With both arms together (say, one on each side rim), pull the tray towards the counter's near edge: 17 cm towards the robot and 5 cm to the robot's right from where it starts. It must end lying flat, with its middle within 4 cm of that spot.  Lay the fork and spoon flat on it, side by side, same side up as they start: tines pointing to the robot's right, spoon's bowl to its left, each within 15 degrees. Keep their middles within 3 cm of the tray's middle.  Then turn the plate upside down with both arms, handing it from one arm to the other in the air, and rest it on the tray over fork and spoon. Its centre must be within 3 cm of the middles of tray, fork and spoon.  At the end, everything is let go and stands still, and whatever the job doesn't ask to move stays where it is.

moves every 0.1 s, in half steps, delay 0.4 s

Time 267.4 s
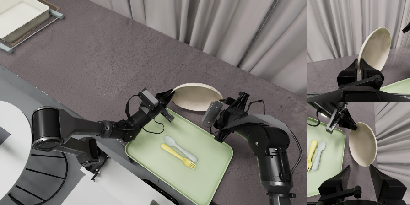C563 R550649322482572567542444572053 L516664347573500568568509427005

R480418506527494511500 L498466482524500496495
R479420502526496514500 L497470485518502495495
R478422495524498515500 L495472489514502493495
R478424493524498515500 L496474491512502492495
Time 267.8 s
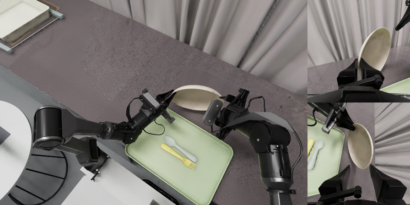C563 R551648324481571568538442572053 L517663346573496568568516428005

R478424493524498515500 L496474491512502492495
R477424491523500516500 L498474489512502492495
R477424491523500516500 L498474489511502491495
R480434492519500514500 L499478491509502492495
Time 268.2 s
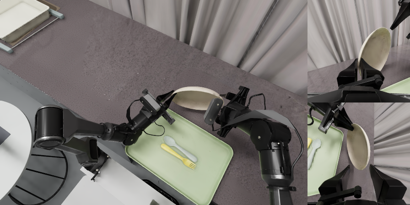C563 R551647326481570568536440572053 L517662345573494568568521429005

R484452494514500510500 L498484494507502496495
R489474495507500507500 L499488496
R494490499 L499490498
L498490501
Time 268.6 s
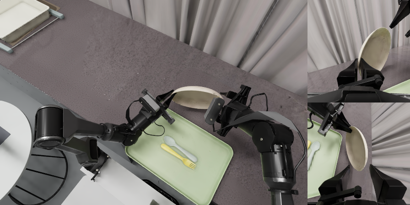C563 R550643326478566572537437569053 L517661345573491568568521430005

L497490502
L497490502
L497490502
L497492502
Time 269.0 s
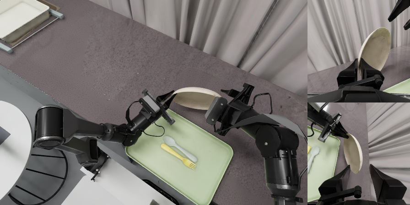C563 R549638325476562575540436565053 L517660344574490567567522429005

L497492502
L497490502
L497492502
L497492502
L497490502
L497492502
L497492502
L497492502
L497492502
L497492502
R497512514 L497492502
R496520527 L497492502
R493528540498500501485 L497492502
R489530545498500501485 L497490502
R489526541500500500492 L497490502
R490520533 L497492502
R493514526 L497492502
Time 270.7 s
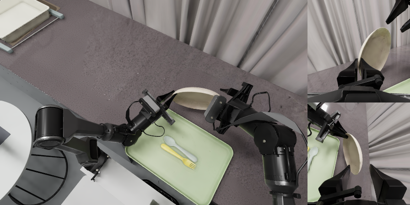C563 R548640328476562575540436566050 L517660344574490567567522429005

R495506518 L497492502
R497502514503502498491 L497492502
R498502511503502498491 L497492502
R498502511 L497492502
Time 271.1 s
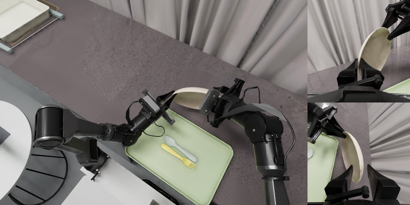C563 R547645334475563573541438567039 L517660344574490567567522429005

R496502512 L497492502
R496502512 L497490502
R498500508 L497492499
R501494504503500498470 L497492499
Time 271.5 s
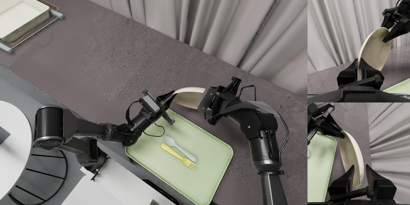C563 R546647337476563574541438567031 L517660344574490567567522429005

R501490502503500498470 L497490502
R501490497503498498485 L497490502
R499490498503498498489 L498490501
R500490500503500498489 L498490501
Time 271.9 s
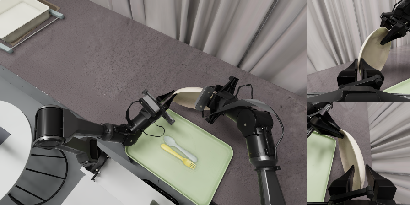C563 R545649339476563574541438567023 L517660344574490567567522429005

R500490500502500499489 L498490501
R500492500 L498492501
R502494499 L498492501
R502496499 L500494500
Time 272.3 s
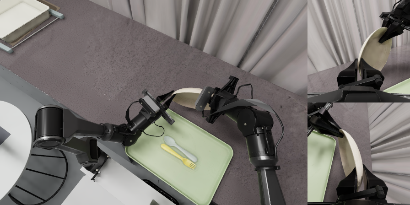C563 R545649339476563573541438567011 L517660344574490567567523430005

R502496499 L500494500
R502496499 L500494500
L500494500
L500496500
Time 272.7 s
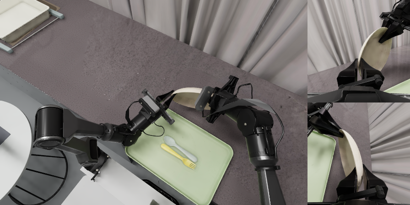C563 R545649339476563574540437567011 L517660344573489567567523430005

L498496501
L498496501
L500496500
L498496501
L498496501
L498496501
L498496501
L498496501
L498496501
L498496501
L498496501
L498496501
L498496501
L498496501
L498496501
L498496501
hold
L498496501
L498496501499500498533
L498496501499500498533
L500500500502500503523
L500510500506498508505
L500510500506498508500
L500508500504498507500
L500508500502500506500
L483506489
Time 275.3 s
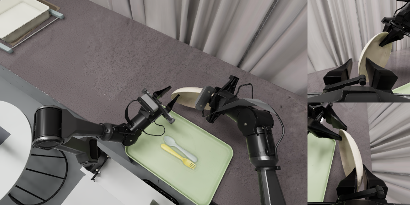C563 R545649339476563574541438567011 L517658344573487567568517429037

L467502479
L443494487496498501500
L429490501492496498500
L433498508487496499500
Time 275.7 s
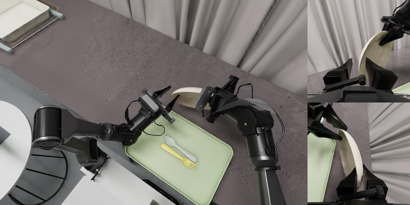C563 R545649339476563574541438567011 L516658344573487567568521430037

R491504489505496497490 L445508522483498504500
R483510478510492493490 L457520533478500510500
R478514471512490490490 L465526538474502512500
R482512481508494494490 L493538519477508515500
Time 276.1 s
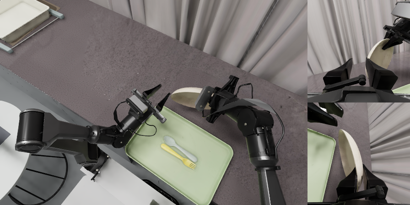C563 R545649339476563574540437567011 L506651343569481570573517433037

R478516474512492492490 L493538514478508517500
R470522462517488489490 L479532519478502517500
R464528452519484485490 L464526526475498517500
R473522470514488488490 L484534515475502517500
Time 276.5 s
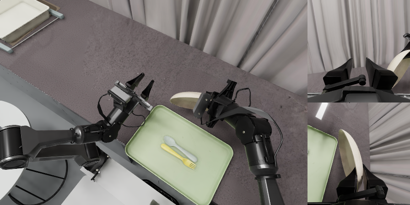C563 R543649335476561576535432565011 L492645351560477577580510441037

R472524465516488487490 L492542510475504517500
R465528454521484484490 L489544509476502518500
R466530455519484485490 L491544511475502517500
R462532453521484484490 L504548507475506517500
